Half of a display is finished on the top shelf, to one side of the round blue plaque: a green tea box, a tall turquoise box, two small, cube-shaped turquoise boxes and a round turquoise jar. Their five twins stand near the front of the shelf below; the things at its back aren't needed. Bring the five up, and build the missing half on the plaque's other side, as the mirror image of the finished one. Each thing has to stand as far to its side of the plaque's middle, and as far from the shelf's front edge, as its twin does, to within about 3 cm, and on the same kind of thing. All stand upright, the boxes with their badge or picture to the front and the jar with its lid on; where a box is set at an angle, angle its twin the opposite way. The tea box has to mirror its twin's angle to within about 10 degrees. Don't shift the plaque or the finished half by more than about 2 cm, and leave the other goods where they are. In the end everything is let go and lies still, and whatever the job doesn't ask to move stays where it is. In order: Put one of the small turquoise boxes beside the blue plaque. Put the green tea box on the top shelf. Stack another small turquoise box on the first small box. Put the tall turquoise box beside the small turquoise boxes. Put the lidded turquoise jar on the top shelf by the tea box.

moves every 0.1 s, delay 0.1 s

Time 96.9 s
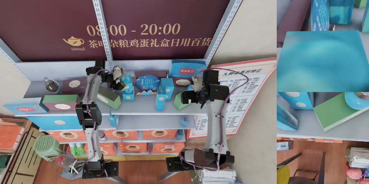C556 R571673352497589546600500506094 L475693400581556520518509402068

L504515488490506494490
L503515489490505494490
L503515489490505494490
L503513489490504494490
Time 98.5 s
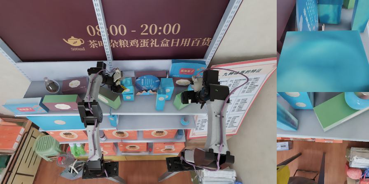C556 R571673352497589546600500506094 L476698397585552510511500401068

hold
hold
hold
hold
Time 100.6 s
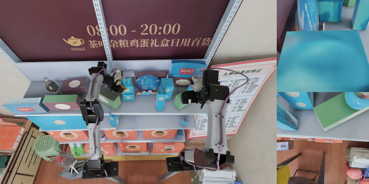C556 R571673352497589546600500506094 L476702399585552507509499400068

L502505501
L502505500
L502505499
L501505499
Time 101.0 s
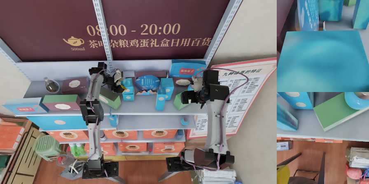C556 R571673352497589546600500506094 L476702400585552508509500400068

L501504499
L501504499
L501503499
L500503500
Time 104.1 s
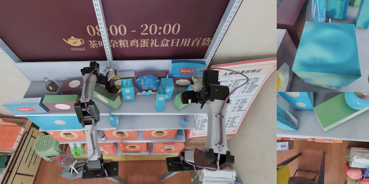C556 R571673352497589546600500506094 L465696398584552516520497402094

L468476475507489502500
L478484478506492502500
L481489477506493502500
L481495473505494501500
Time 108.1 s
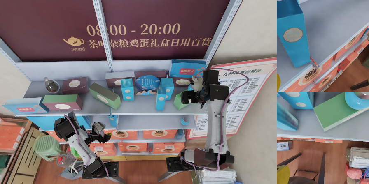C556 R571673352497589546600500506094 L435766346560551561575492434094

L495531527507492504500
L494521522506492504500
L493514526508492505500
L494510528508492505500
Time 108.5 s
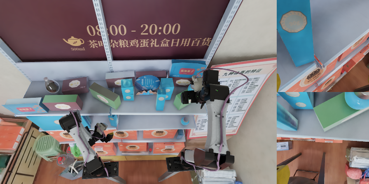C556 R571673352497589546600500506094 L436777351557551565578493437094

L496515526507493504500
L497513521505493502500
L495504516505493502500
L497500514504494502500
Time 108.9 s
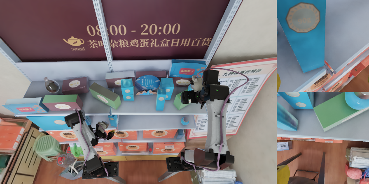C556 R571673352497589546600500506094 L436784358554549569580496440094

L499498514504495502500
L500500513503496502500
L500500511503496502500
L499500510502496502500
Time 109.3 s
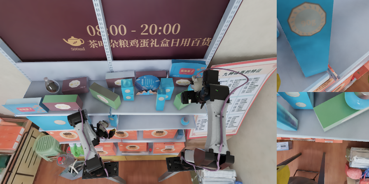C556 R571673352497589546600500506094 L437786361552548570581497442094

L499500510502496502500
L500501509502496502500
L500500507502496502500
L498498504502496502500
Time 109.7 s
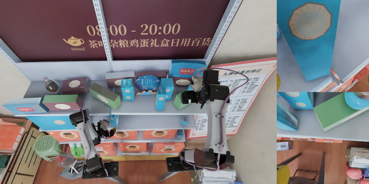C556 R571673352497589546600500506094 L438787363551549571582497443094

L497496504503497502500
L496495504503497502500
L497495503503497502500
L497495501502497502500
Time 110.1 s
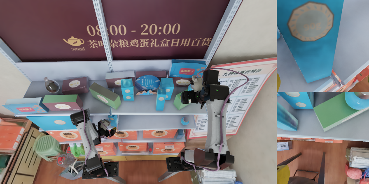C556 R571673352497589546600500506094 L438787364551548571582498443094

L498496501502498502500
L499497499
hold
hold
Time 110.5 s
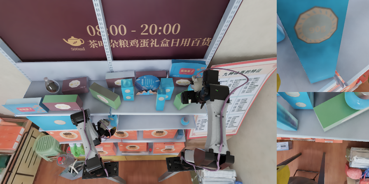C556 R571673352497589546600500506094 L437787364548548573584500445094

hold
hold
hold
L502498509500498500500
L504498517500495499500
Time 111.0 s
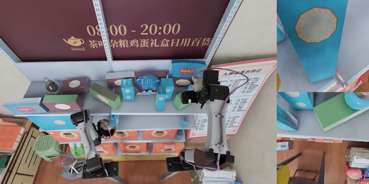C556 R571673352497589546600500506094 L437787364548548573584500445094

L505497523500492500500
L503496525501490500500
L498496520501491500500
L497496517501491500500
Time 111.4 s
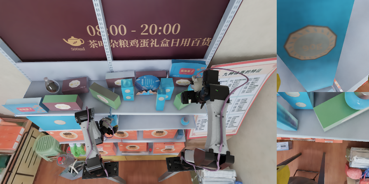C556 R571673352497589546600500506094 L440787368545549574586499449094

L497497515501492500500
L500497515502493501500
L501497514502494501500
L500497513502494501500
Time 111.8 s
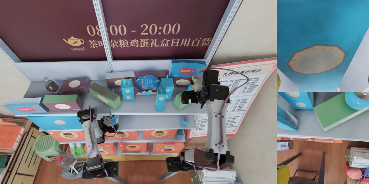C556 R571673352497589546600500506094 L441786371540550577589498454094

L500498512501493500500
L500498512501493500500
L499498510502495500500
L497498508502496500500
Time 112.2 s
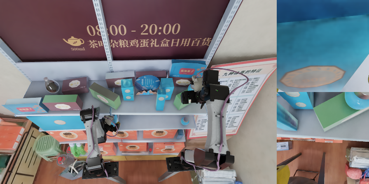C556 R571673352497589546600500506094 L443786373537550578591498458094

L496498507502497501500
L496499506
L497499505
L498499505
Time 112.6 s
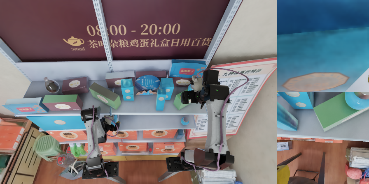C556 R571673352497589546600500506094 L442786374535550579592499460094

L498499504
L499499502
hold
hold
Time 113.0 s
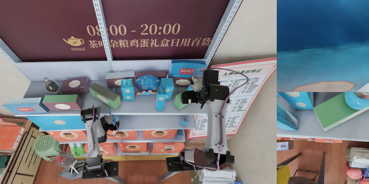C556 R571673352497589546600500506094 L442786375534549580592500461094

hold
L500501499500500500460
L500501499500500500460
L500501499500500500460
L500501499499500500474
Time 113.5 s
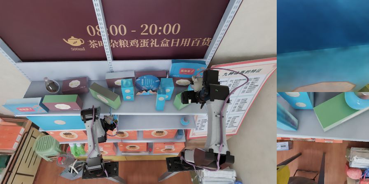C556 R571673352497589546600500506094 L442785376534549581592500461052

L500501499499500500481
L500501499499500500484
L501501499499501500484
L501501499499501500484
L500497498499503500490
L499494496499504499490
L498493490499509500490
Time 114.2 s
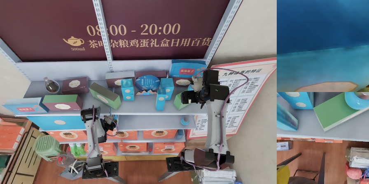C556 R571673352497589546600500506094 L442785375534549581592500461046

L496491487500514500490
L497491489500513500490
L499491490501512500490
L502490491502511500490
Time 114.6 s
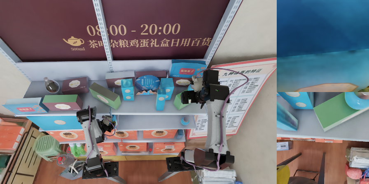C556 R571673352497589546600500506094 L439785372540550577589499455046

L501490490502510499490
L500490490502509499490
L500490492502508499490
L500490493502508499490
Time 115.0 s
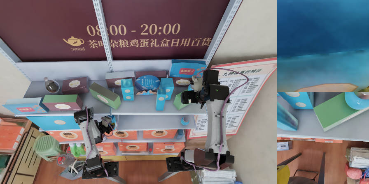C556 R571673352497589546600500506094 L439785369545551574586499449046

L500490493502508499490
L500490495503506499490
L501490497503505499490
L503490499503504499490
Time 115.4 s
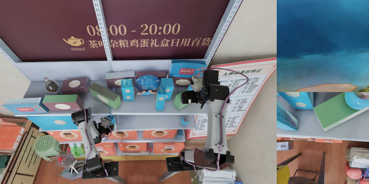C556 R571673352497589546600500506094 L438785366547551572584499445046

L503490501503504499490
L502490501502503498490
L502490501502503498490
L502490502502503499490
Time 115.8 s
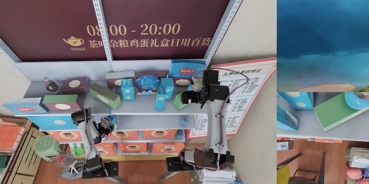C556 R571673352497589546600500506094 L438785366548551571583499444046

L501491504503502499490
L500493505503501500490
L499496503
L499497503
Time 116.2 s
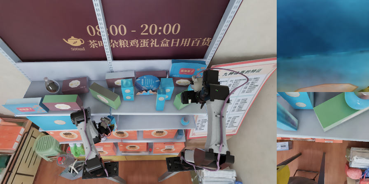C556 R571673352497589546600500506094 L439783366551550571582498443046

L499498503
L499498503
L499498502
L499498502
L499499502
L499499502
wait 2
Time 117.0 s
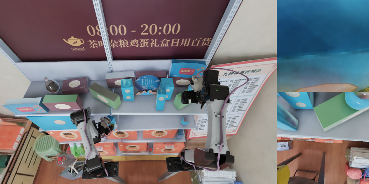C556 R571673352497589546600500506094 L439783366550549571582499443046

hold
hold
L501495489501503500490
L503489479502505501490
L506482468502508500490
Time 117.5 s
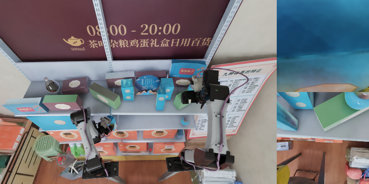C556 R571673352497589546600500506094 L439782365550549571582500442046

L509478463502510500490
L511480466502511500490
L514475460499512499490
L518470453495512497490
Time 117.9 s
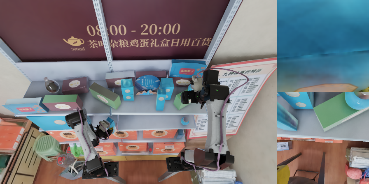C556 R571673352497589546600500506094 L439774356554548570578503438046

L520460455493510496490
L521455462492508495490
L521451475493505495490
L522449483494503495490
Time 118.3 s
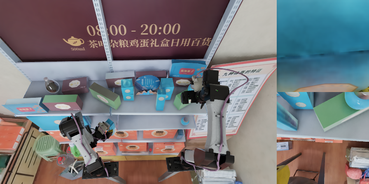C556 R571673352497589546600500506094 L442757347557548567574507433045

L527449486491501494490
L530452485487498493490
L531456485483494492490
L529460488480489492490
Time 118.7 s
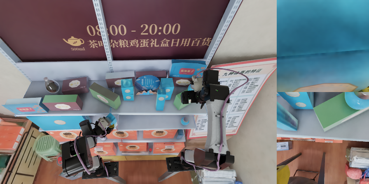C556 R571673352497589546600500506094 L450733347560541569570516430045

L528460495480484493490
L526458502482480495490
L525458510483475496490
L523459518485470497490
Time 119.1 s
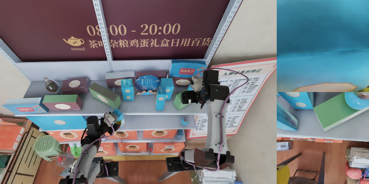C556 R571673352497589546600500506094 L464714345560541569573508432045

L523462530488465498490
L521463540491462499490
L515472546494463500490
L508479548497464501490
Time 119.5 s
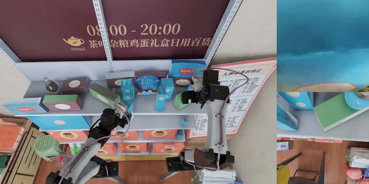C556 R571673352497589546600500506094 L480701351548547574584499446045

L505482546500467501490
L499486534501475501490
L503489534502478500490
L507491537503479500490
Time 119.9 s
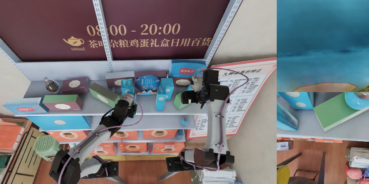C556 R571673352497589546600500506094 L484698362530551581594499467045

L510493535503481501490
L509502532503484500490
L505506528504485500490
L503503524505487499490
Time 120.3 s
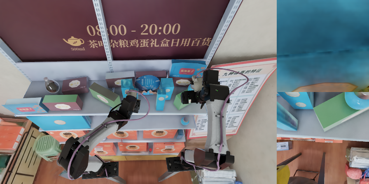C556 R571673352497589546600500506094 L488701370519553583598499478045

L502504519506490499490
L501502515506492498490
L500503513506493499490
L499510510504493500490
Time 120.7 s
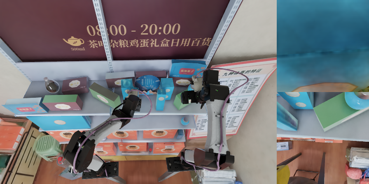C556 R571673352497589546600500506094 L490704373516551584598498483045

L497514507503493502490
L497514506503494502490
L497512506503494502490
L497510506503494501490
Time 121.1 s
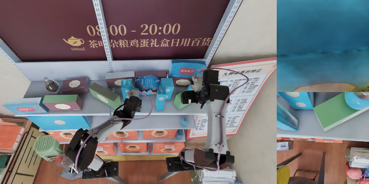C556 R571673352497589546600500506094 L490707374515551585599498484045

L497510506503495501490
L497509506502495501490
L496507506502495502490
L496505506502495502490
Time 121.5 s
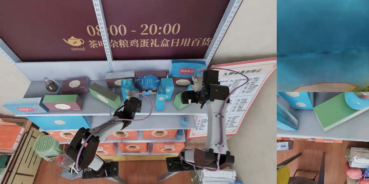C556 R571673352497589546600500506094 L490710374515550585599498484045

L496504505502495502490
L496504505502495502490
L496505505502495502490
L496505505501495502490
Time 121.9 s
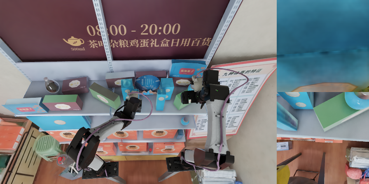C556 R571673352497589546600500506094 L490709375515549586599498484045

L496504504501495502490
L497502502501497502490
L498501501
hold
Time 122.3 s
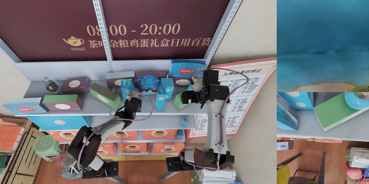C556 R571673352497589546600500506094 L489710376511549587599499488045

hold
hold
hold
R503505501503498500500 L500501500499500500540
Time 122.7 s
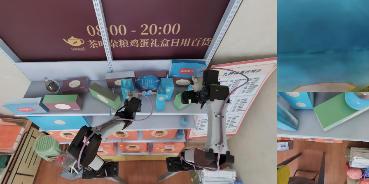C556 R571673352497589546600500506094 L489710376510548587599500489045

R506509503507497499500 L500501500499500500540
R510521505511494499500 L498496494499500500537
R514527508515492498500 L497491489498500501511
R511518511514492498500 L496491488498500501506
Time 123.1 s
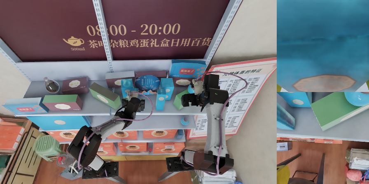C556 R573680351496588548600500507094 L489710376510548587599500489091

R511518514514491497500 L495487486
R512519515515490497500 L493486485
R515530509514491497500 L492487482
R510518508512492497500 L493491485
